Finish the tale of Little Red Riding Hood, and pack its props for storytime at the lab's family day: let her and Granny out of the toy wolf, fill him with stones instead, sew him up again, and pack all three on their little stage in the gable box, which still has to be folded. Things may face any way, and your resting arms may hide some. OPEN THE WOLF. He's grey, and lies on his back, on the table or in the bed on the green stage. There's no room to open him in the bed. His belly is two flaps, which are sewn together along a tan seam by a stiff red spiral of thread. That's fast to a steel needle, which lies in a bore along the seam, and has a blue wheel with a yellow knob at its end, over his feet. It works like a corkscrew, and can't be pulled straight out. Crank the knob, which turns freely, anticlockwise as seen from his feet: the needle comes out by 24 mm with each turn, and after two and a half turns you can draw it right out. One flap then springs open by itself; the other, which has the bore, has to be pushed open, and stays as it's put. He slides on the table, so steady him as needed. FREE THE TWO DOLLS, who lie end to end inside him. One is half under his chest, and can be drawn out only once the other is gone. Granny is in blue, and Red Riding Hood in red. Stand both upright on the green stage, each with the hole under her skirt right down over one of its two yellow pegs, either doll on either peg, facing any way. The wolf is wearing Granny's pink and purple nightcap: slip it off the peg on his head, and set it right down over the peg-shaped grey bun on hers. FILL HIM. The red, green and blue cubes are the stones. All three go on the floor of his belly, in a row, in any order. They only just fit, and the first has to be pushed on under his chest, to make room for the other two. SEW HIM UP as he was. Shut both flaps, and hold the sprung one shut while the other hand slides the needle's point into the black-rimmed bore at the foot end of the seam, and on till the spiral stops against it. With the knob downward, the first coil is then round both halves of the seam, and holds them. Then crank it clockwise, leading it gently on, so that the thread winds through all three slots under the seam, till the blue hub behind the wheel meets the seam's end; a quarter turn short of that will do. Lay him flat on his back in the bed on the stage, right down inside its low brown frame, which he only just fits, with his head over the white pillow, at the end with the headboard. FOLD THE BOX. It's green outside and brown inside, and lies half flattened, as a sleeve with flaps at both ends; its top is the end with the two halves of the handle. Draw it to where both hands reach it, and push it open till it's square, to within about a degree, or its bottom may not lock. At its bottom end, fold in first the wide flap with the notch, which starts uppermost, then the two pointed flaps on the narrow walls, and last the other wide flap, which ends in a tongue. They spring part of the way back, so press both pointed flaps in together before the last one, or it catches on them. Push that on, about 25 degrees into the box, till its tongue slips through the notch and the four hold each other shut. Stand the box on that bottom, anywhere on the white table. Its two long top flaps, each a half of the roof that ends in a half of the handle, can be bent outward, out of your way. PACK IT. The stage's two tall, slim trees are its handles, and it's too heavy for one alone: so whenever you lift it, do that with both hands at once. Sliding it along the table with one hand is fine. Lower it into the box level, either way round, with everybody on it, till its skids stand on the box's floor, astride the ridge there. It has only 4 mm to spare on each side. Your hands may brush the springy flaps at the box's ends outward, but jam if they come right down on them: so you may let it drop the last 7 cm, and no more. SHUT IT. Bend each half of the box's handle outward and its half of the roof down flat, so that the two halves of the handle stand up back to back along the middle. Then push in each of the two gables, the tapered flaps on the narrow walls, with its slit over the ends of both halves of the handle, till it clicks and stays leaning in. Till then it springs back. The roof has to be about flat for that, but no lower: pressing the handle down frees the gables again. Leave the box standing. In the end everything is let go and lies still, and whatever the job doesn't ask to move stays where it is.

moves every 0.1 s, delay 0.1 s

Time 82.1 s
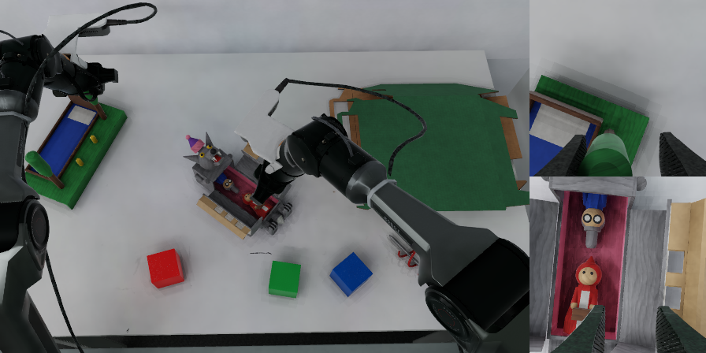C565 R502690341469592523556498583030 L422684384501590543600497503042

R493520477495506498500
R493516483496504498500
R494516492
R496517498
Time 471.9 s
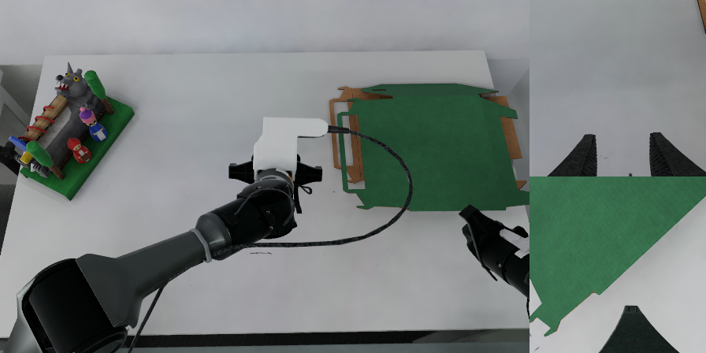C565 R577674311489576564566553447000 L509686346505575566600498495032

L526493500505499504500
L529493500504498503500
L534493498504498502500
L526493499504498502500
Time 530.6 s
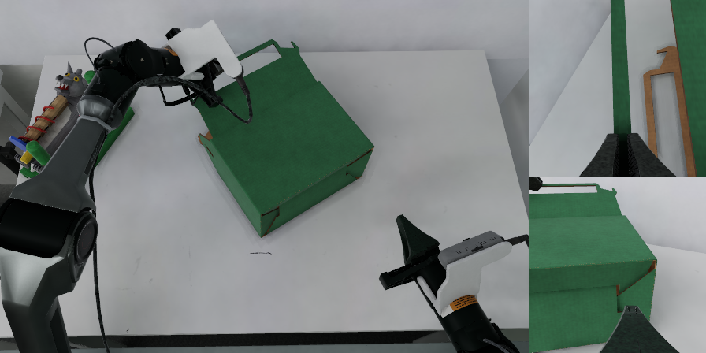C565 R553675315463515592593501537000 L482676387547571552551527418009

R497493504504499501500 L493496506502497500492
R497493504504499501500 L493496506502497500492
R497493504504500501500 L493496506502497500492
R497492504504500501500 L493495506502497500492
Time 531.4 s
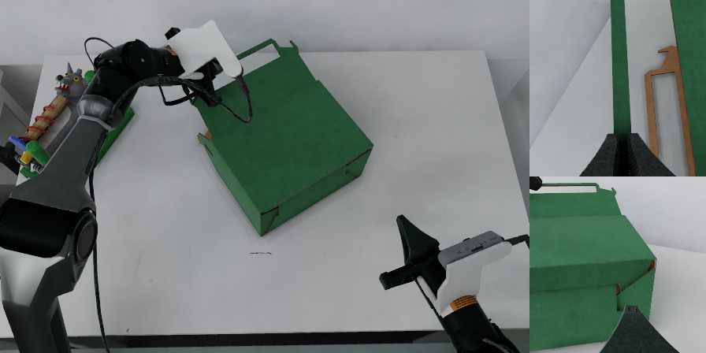C565 R553675315463515592593500537000 L481676388546571553551528419009

R498493504504499501500 L495496505
R497492504504499501500 L495496505
R497492504504499501500 L495496505
R497492504504500501500 L495496505
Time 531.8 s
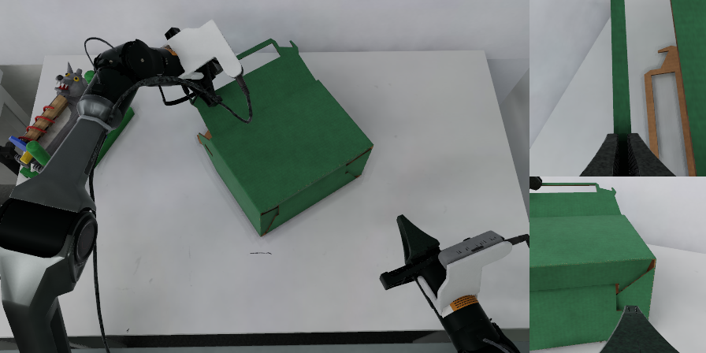C565 R553675315463515592593500537000 L481676388546571553551528419009

R497492504504500502500 L495496505
R498493504504500501500 L495496505
R499492505504500501500 L495496504
R499492504504500501500 L497497503
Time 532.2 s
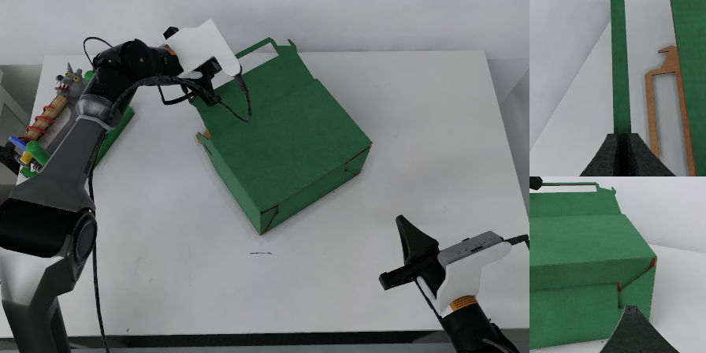C565 R553675315463515592593501537000 L480676388545571554552528419009

R498492504504500501500 L499497502
R498493504503499501500 L501498501
R498493504504499501500 L501498501
R498493504503500501500 L501498501
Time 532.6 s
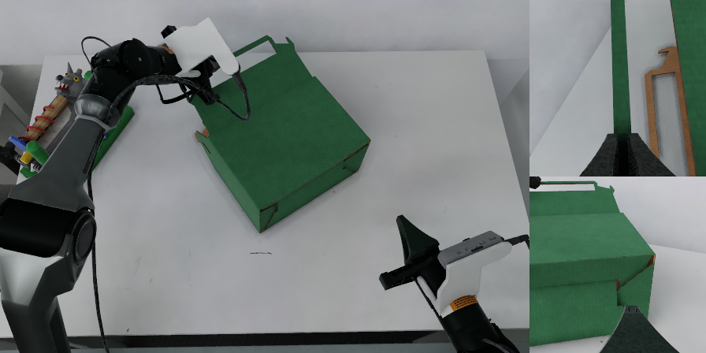C565 R553675315463515592593500537000 L480675389545571554552529420009

R497493504504499501500 L501498501
R498493504504500501500 L501498501
R498493505504500501500
R498492504504500501500
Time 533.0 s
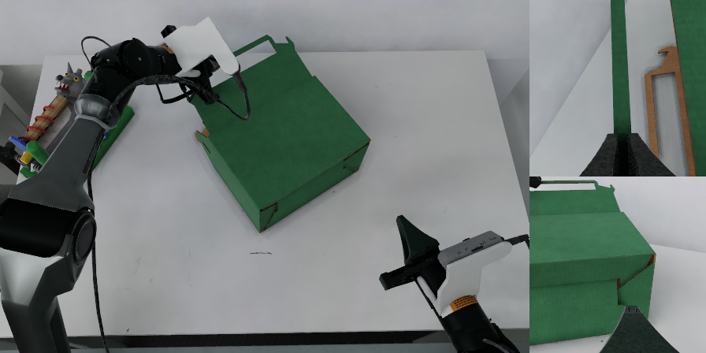C565 R553675315463515592593501538000 L480675389545571555553529420009

R498492504504500501500
R498492504504500501500
R498493505504500501500
R498493505504500501500
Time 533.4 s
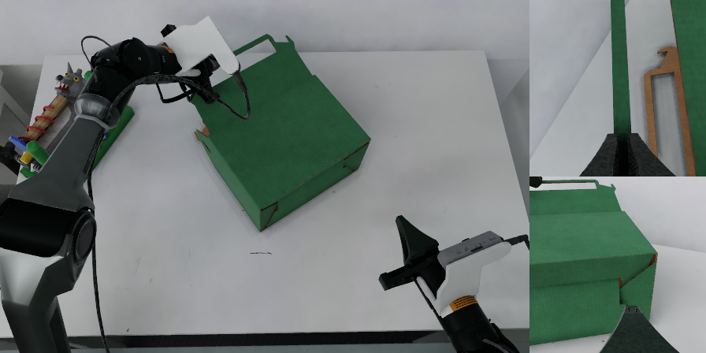C565 R553675315463515592593501538000 L480675389545571555553529420009

R498492504504499501500
R498491504505499501500 L504486500506500502492
R498492504504500501500 L507471500512500505492
R498492504504499501500 L510463498516501507492
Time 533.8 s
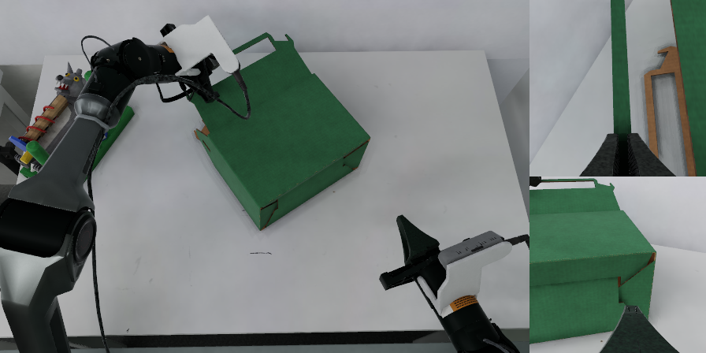C565 R553675315463515592593501537000 L479674390544570557553531421009

R498492504504500501500 L513460494517502509492
R498493505504500501500 L513463494518503509492
R497493504504499501500 L512466495518503510492
R498492505504500501500 L511467496518503510492
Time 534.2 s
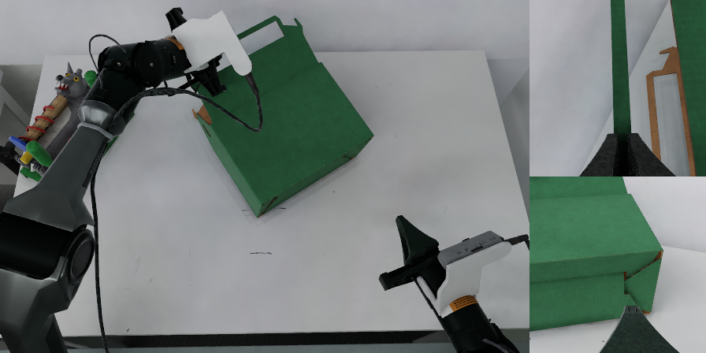C565 R553675315463515592593501537000 L483662389540562567547549427009

R498491504504500501500 L510468497518503510492
R498492504504500501500 L509468497519503510492
R499493505504500501500 L509468498520503510492
R498493505504500501500 L508469498520504510492
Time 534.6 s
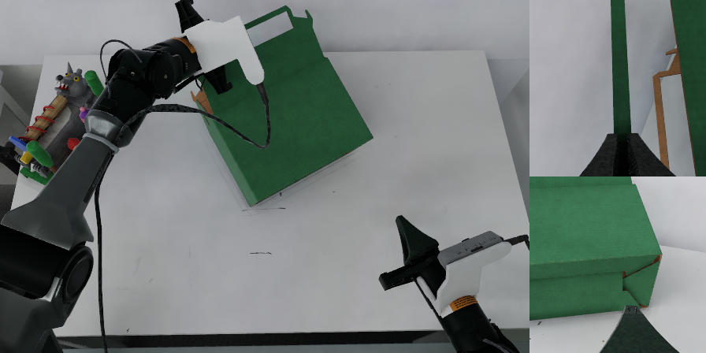C565 R553675315463515592593501537000 L487654387537554576538565435009

R498492505504500501500 L508470498521504509492
R498491504505499501500 L507471497521504509492
R498491504505499501500 L507472497521505509492
R498491504504500501500 L507473497522505509492
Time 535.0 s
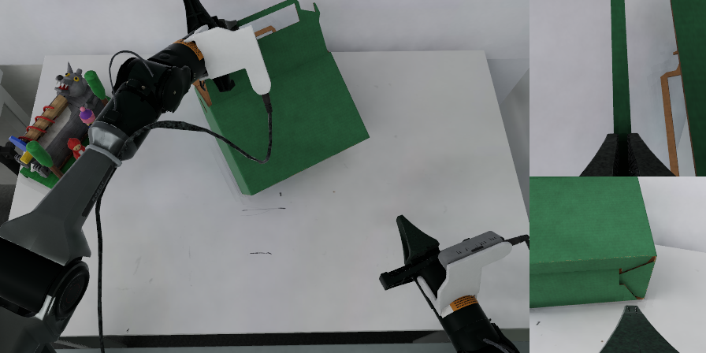C565 R553675315463515592593501537000 L489648386536544582529579446009

R497491504504499501500 L507473496522505509492
R498492504504500501500 L507474495523505509492
R499493505504500501500 L507475494523506509492
R498493505504500501500 L506480493520506509492
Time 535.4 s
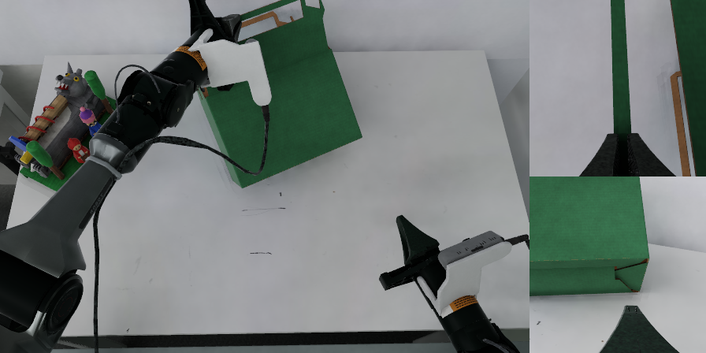C565 R553675315463515592593501538000 L490643385537532587519589460009

R499493505504500501500 L505486491518506509492
R498491504504500501500 L506484490519507508492
R498491504505500501500 L508480490521508506492
R498492504504499500500 L507481490521508505492
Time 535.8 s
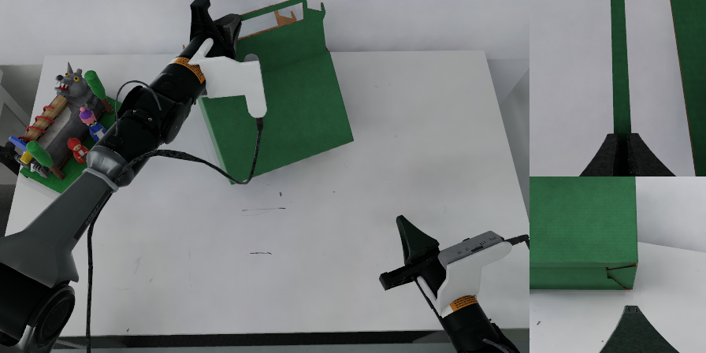C565 R553675315463515592593501538000 L491641383539521589510596473009

R499493505504500501500 L506483490520508505492
R498493505504500501500 L502485491519507505492
R497492504504499501500 L498487494519506506492
R498491504504499501500 L495488497519506505492
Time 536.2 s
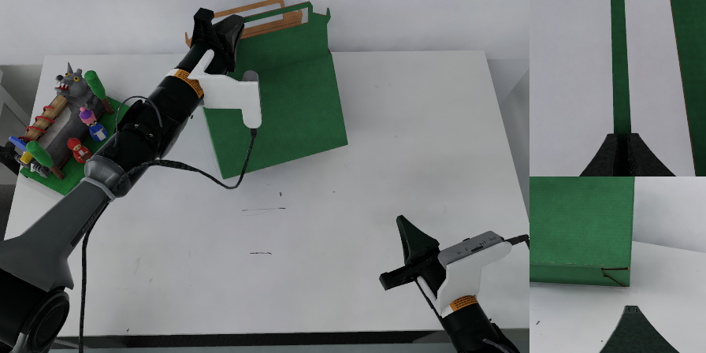C565 R553675315463515592593501537000 L491639381545509589504599489009

R498492504504500501500 L495488498518506505492
R497493504504500501500 L497489498514505504492
R497493504504499501500 L501493498510504502492
R499492505504500501500 L503496498506503501492
